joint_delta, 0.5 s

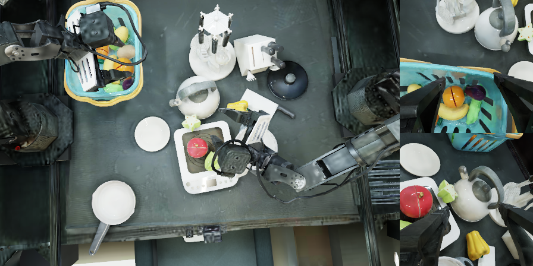R joints 30 9 27 -74 61 83, -45 -31 145, 60 63 -49, 79 -35 51, 63. L joints 25 -30 46 -9 35 21, 116 173 177, 15 -60 -78, -98 -17 -6, 63. Camera -133 20 733, 12 -1 -99, -8 -100 0

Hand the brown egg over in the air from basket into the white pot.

L639742352541706661500
